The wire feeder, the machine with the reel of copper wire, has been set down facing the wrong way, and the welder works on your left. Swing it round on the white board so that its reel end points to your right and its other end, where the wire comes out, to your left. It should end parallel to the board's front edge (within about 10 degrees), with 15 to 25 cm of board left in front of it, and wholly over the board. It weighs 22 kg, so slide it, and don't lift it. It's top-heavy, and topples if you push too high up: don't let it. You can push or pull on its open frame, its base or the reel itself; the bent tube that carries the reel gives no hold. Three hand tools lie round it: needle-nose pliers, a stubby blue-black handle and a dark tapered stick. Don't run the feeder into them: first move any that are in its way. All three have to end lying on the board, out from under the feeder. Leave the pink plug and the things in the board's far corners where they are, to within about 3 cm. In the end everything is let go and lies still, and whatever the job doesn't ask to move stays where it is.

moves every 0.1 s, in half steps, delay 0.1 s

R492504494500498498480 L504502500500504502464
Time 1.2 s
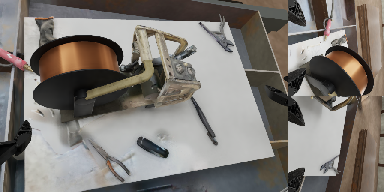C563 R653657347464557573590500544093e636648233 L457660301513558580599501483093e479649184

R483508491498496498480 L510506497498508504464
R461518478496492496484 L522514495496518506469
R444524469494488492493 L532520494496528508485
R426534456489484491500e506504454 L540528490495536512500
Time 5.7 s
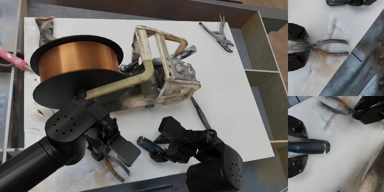C563 R562711296466592516542500591038e622653218 L523713287519596482432500426018e452634236

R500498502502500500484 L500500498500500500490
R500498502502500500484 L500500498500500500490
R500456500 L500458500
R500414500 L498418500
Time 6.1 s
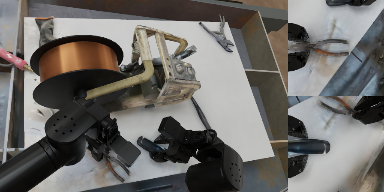C563 R563709294466593515543501590038e623653219 L522710286519596481432498426018e451634236

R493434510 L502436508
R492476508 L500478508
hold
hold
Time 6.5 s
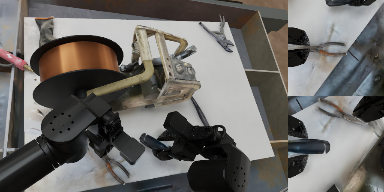C563 R563701296466592517542499591038e625652224 L523702287519596482432500427005e449632237

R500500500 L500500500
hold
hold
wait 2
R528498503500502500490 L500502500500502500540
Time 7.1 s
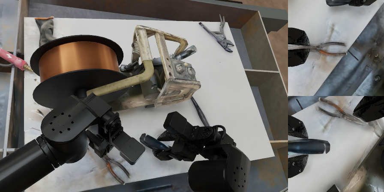C563 R563701296466592517542499591038e627652223 L523702287519596482432500426005e449632237

R556498503 L500502500500506500540
R572500506500506500490 L500504500500504500536
R570500504500508500490 L500506500500500500518
R570498504500506500490 L500510498500500500508e492488508
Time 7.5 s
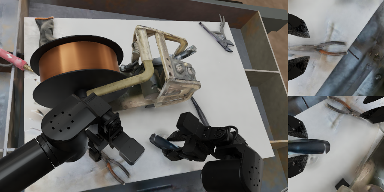C563 R574701296466592517544500590038e633650219 L523703287519596481431500428048e449632237

R572498504500506500490 L500514496e491486511
R574498506500506498490 L494520498
R572500504500506498490 L498524496
R570500504502506500490e524488469 L500526496
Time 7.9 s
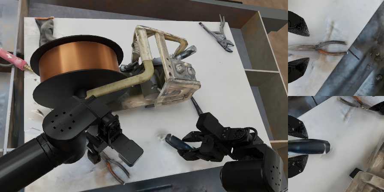C563 R588700297466592518546500589038e639648214 L522706287519596482431500428050e449631238

R572500504500506500490 L502528496
R570512504500506500490 L502526496
R564524505500506498490 L502522498
R542548498498506498490 L502516498
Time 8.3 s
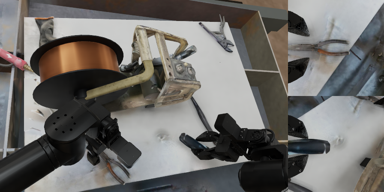C563 R601702298467592520549499587038e642646208 L523711286519596481431500428050e450632238

R518558499 L502512498
R504542494 L502508498
R504518496 L502506498
L500504500
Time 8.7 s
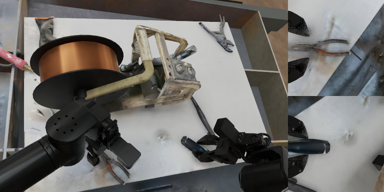C563 R603710297467592520550499587038e642646206 L523713286519596481431499428050e450632238

R502502500500500500521 L502502500500500500460
R500502500500500500521 L502502500500500500460
R502502500500502500517 L500502500500500500466
R502502500500502500507 L498502500500500500484
